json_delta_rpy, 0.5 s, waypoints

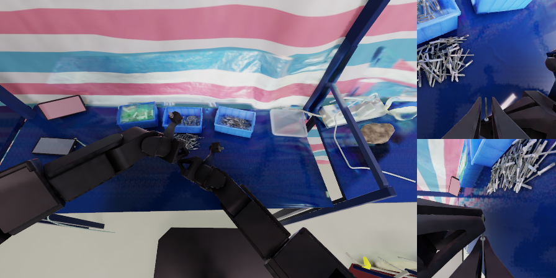R 448 121 67, 52 76 -37, -5 -41 -91, 2. L 478 110 82, 21 -53 -82, -52 -77 37, 12. Base. Camera 216 24 623, 50 1 -87, 1 -100 -1

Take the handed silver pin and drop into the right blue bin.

{"right": {"position": {"x": -2.0, "y": 0.0, "z": 0.0}, "rotation": {"roll": 0.4, "pitch": 0.4, "yaw": -0.3}, "grip": 0.00}, "left": {"position": {"x": -4.0, "y": 4.0, "z": 10.0}, "rotation": {"roll": 0.3, "pitch": 0.3, "yaw": 0.6}, "grip": 0.13}}
